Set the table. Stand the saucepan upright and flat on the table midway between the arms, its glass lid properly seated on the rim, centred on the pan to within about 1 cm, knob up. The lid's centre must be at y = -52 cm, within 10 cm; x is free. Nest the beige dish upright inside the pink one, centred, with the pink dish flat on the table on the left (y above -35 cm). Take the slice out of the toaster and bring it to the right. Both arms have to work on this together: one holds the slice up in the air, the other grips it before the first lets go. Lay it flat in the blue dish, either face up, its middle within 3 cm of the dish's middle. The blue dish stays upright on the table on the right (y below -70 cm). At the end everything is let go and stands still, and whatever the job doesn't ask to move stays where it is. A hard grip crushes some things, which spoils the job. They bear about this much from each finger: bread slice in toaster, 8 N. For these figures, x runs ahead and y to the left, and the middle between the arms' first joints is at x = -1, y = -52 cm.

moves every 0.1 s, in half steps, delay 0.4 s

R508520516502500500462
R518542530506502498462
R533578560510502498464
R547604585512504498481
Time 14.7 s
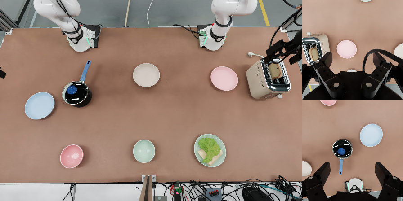C571 R344633321500600500401500513087e355590436 L614623331501600501400501501087e619589442

R559624607512506498500
R565632623512506496500
R565636631512506496500
R565638633512506496500
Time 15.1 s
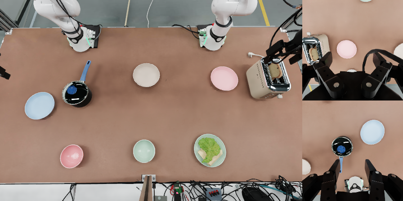C571 R346640324501600505401500513051e355590438 L614623331501600501400501501087e619589442

R565638631512508494500
R567640629512508494500
R567638625510508494500
R567638623510508494500
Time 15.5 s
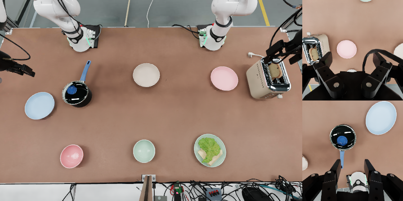C571 R354661339502599515401499515050e356588448 L614623331501600501400501501087e619589442

R567636621512510494500
R565634621512510494500
R565634619512510496500
R565632617512508496500
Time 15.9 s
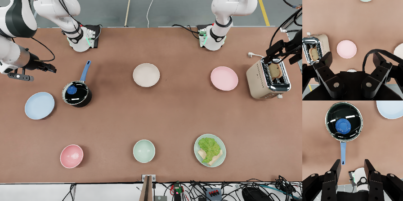C571 R363683356503597524401499516050e356588456 L614623331501600501400501501087e619589442

R563626611512508496500
R559620605510508496500
R549598583508508496500
R539580562508508496500
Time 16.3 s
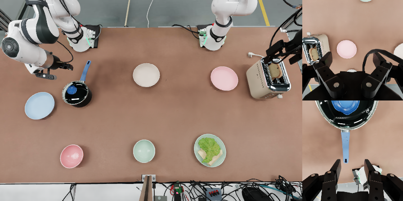C571 R372705373506594533402499519050e357588459 L614623331501600501400501501087e619589442

R528548534504506498500
R518524512502506498500
R514508500
R514502496
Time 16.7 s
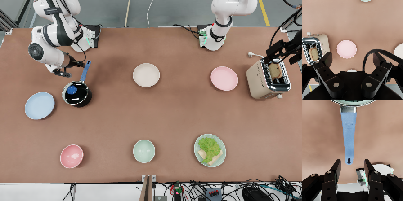C571 R379722389508592539402500521050e358588458 L614623331501600501400501501087e619589442

R514500496
R514500496
R510500498
R508500498
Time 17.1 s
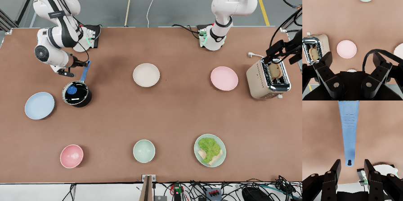C571 R381727392508591540402500521050e358588456 L614623331501600501400501501087e619589442

R504500500
hold
hold
hold
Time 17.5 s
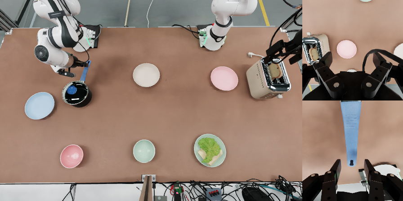C571 R382727392510591540403500523050e358588456 L614623331501600501400501501087e619589442

hold
R500526500 L488514504500502502460
R500552500 L476528508502504504460
R496576502 L452554515502510506460
R492592508 L432572523502514510460
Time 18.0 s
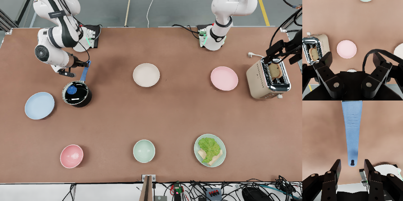C571 R382727392510591540403500523050e358588455 L614623331501600501400501501087e619589442

R478574510500486500500 L412592535502518512469
R466550512498474500500 L403602547502520514479
R454524509494466500500 L401606555502520516489
R440506507490462502500 L403606559500520516500
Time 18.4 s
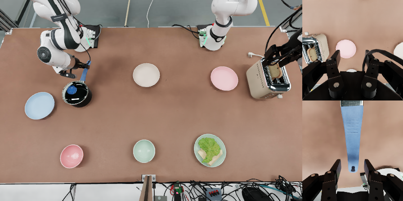C571 R382732391510592538403500525050e359588452 L611628331501600503400500503052e619589443

R420498505486454502500 L405604559500522516500
R402494505484448502500 L405604559500522516500
R384492501480440500500 L405604557500522518500
R376488499478436500500 L405604555500520518500
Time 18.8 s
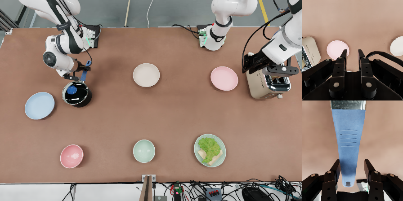C571 R380741392507592538401501517050e360589444 L597644333495600507401494511026e618588446

R374488491478434498500 L405602553500520518500
R376486487478434496500 L407600551500520516500
R380486477478434494500 L405600549500520516500
R384488469480432494500 L403600547500520516500
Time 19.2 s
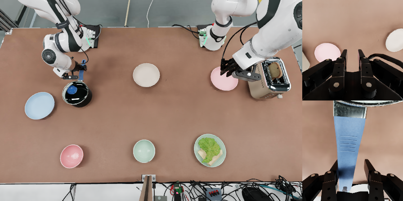C571 R370742391499594533400501493050e359588446 L582661339489599510403487521026e617587449

R390488463480432494500 L404604543502522518500
R394490457482432494500 L402608537504522518500
R403490449482432492500 L402610533504522518500
R409492441484432492500 L400612529504520518500
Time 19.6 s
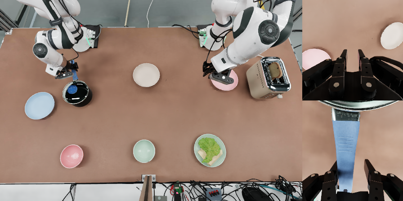C571 R354742387494597522407502463050e356588452 L567677346483598513407480530026e615587449

R417494439486438492500 L398612529504520516500
R423498439490442494500 L396610529504520516500
R437502445494452496500 L396610531504520516500
R453506449496462496500 L396610529504520518500
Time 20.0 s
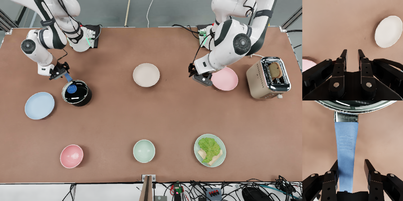C571 R342741380495599510424502435050e353588452 L553694353478596517412473539026e613588446

R465506454498466496500 L396610529504520518500
R468506456498468496500 L398610529504520518500
R476488468498474496500 L396608527504520518500
R482470480498480498500 L392606525504520518500
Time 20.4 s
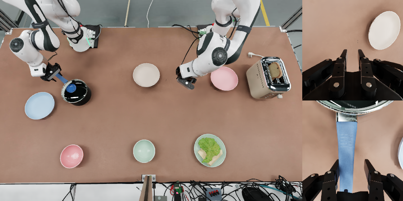C571 R333740373498600502443500418050e351588450 L538711358474594522418466547026e608591436

R492446492500488498500 L396594517504518518500
R502424502500490498500 L402586513504516516500
R516420496494492488520 L420566505504512514500
R530424492488492480520 L434550499502510512500
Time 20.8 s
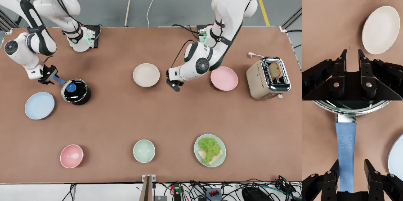C571 R330740368500600500454500411050e350588446 L525728364470591528426460554026e602597425

R540444490478494460519 L452526493500506510500
R544464492473496442506 L466508490500502508500
R548484493467496432500 L476496490498502508500
R552492491465496428500 L482492492498500506500
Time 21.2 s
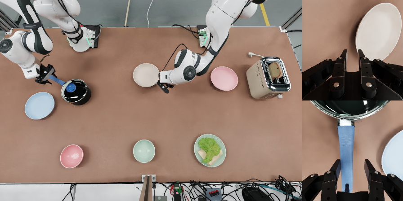C571 R330733366502600499455500411057e349588451 L514741369468589532432455558026e596604416

R556496487465496434500 L484492494498500506500
R556496483467496440500 L484492496498500506500
R542496478475494454500 L486494496
R528498478480494466500 L490496498
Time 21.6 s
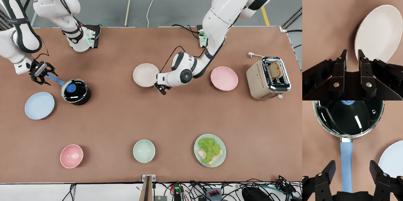C571 R336728362530594485453500412070e345588457 L511745368467588533434453559026e594607412

R510502482488494482500 L496498498
R500504486494492494500
R496504492496492500500
R498498494496494500500
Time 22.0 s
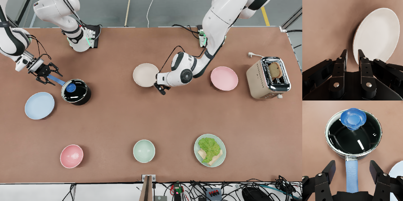C571 R345728361557576470452501412070e339589455 L509744368465588533435452559026e594607412

R498496494496494498500
R498494496496496498500
R496496496
R496500498
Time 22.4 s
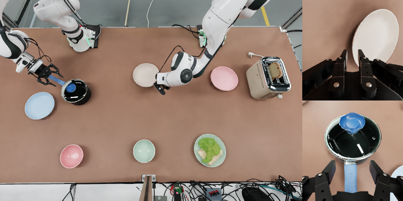C571 R346729360561573469453502412070e341589449 L509743368465588533436452560026e594607412

hold
hold
hold
hold
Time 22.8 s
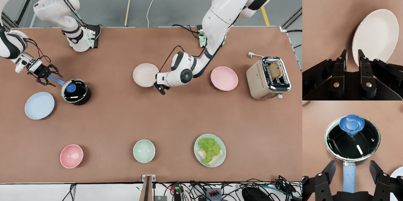C571 R346728359562572468454500411070e341589449 L509743368465588533436452560026e594607412

hold
hold
hold
R494510514 L494518508
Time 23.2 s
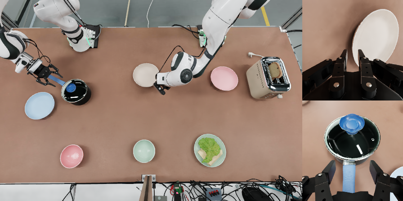C571 R346728359562572469454500411070e341589448 L509743368465588533436452560026e594608412

R488520528 L488536514
R494544526 L482546518
R502564520 L480552522
R508574516 L480544520
R506578514506496504500 L480534518
R502570510508494506500 L480524514
R500556504508496506500 L478516512
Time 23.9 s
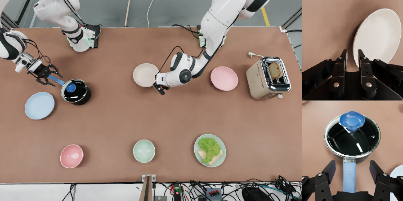C571 R345730360562570466453499412070e343590445 L508747369465588532435452559026e593609411

R500542502506496504500 L478512510
R502528502 L480510510
R500516504 L482506506
R500508506 L486504504
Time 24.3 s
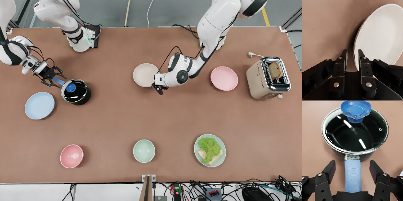C571 R346739361562570466453499411070e351592430 L506753371466588533435453559026e590612409

R500502506 L488502502
R500500506 L488500502
R500500506 L488500502
R500500506 L488500502
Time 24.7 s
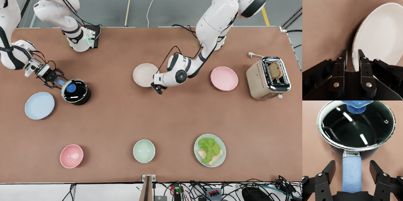C571 R346744361562572469455500411070e356595423 L505754372466588532435453560026e589613409

R500500506 L490502502
R502500506 L492502502
R502498504 L496502500
R504498504
R504498504
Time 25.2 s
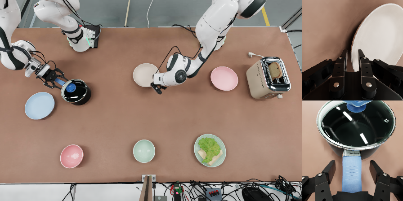C571 R346744361562572469455500411070e356595422 L504754372465588533435452560026e589613409

R504498504
R504498504
R502498504
R502498502
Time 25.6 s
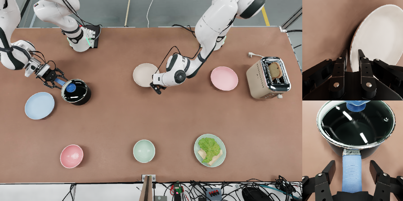C571 R346744361562572469455500411070e356595422 L503755373465588533436452560026e589613408

hold
hold
hold
hold
hold
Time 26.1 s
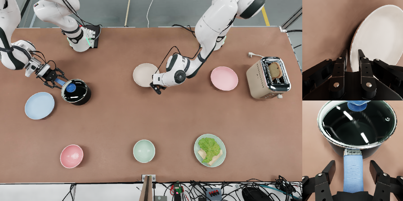C571 R346744362562572469455500411070e356595422 L503755372465588533436452560026e589613408

hold
hold
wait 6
R498500502500500500460 L502498502500500500474
R498500502500500500460 L502498502500500500474
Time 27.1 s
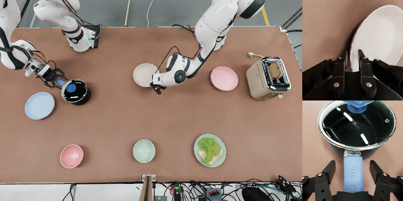C571 R346744361562572468455500411070e355595422 L503755372465588533435452559026e589613408

R498500502500500500460 L502498502500500500475
R498500500500500500460 L502498502500500500489
R500500500500500500465 L502498502500500500493
R500500500500500500466 L502498502500500500493
R500500500500500500466 L502498502500500500493
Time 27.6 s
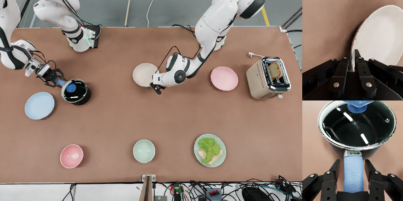C571 R346744361562572468455500411043e355595422 L503755372465588533435452559009e589613408

hold
hold
hold
hold
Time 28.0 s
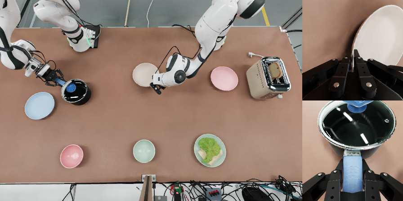C571 R346744362562572468455500411034e355595423 L503754372465588533435452559007e589613409

R500476500498500494490 L502470502
R500452500494500488490 L502442500
R502406500494500488490 L518408500
R506362494494502488490 L536382502
R538334476492504488490 L590396501502510498493
R578314457486508484490 L636420501502516498493
R637346439482504482490 L678456498500522498493
R673394436484496484490 L700486496500524498493
R691452442492490488490 L706502494500526498493
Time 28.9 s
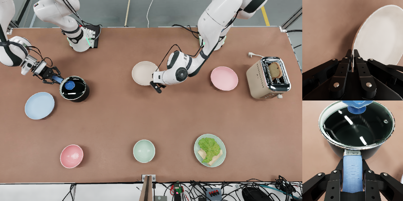C571 R343738365562574475459503409034e349592434 L504744371464588532436452559007e592608412

R701498444502488492490 L702506496500528498493
R701524440506488498490 L698504494498530496493
R695534434506486502490 L696500494498530496493
R689536424504484502490 L696496492498530496493
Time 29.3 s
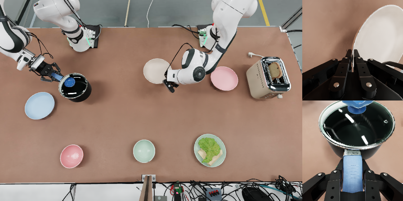C571 R359718358566568469459498409034e337590460 L527737369466587535440451563007e602600419

R685532412502486502490 L696496492498530498493
R689530406502486500490 L696496492498530498493
R697528406500486498490 L696496492500528498493
R705526408500486496490 L696496494500528498493
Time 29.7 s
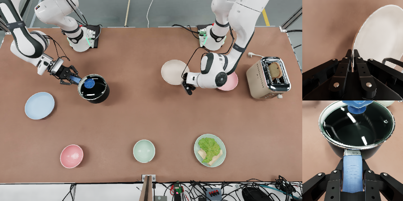C571 R389720354570567474466500406034e342589451 L556739367470587539447451570007e610598421

R709526412500486494490 L696498492500530498493
R713526416500486494490 L694498490500530498493
R715526418502488492490 L694496486500530498493
R711526422504490492490 L684496482502528498493
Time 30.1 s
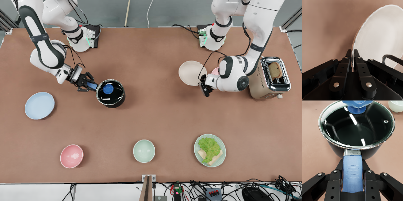C571 R413725346569569481474500403034e362591436 L585740364474587541455452575007e617596421

R707524426504490490490 L676498480502528498493
R677520438504494490490 L644502480504524498493
R649516448504496490490 L616508481506522496493
R604510465504500490490 L574512485506518496493
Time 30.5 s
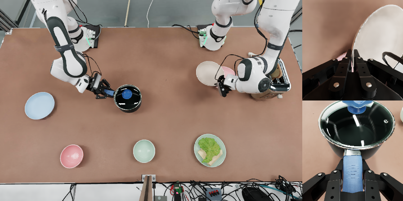C571 R440729337570570487483498401034e381598426 L613741363479588542464453580007e623597421

R572502477506502488490 L544512486506514496493
R552494487506504488490 L526512490506512498493
R546490495506504488490 L522508492506512498493
R544488496506504488490 L522506492506510498493
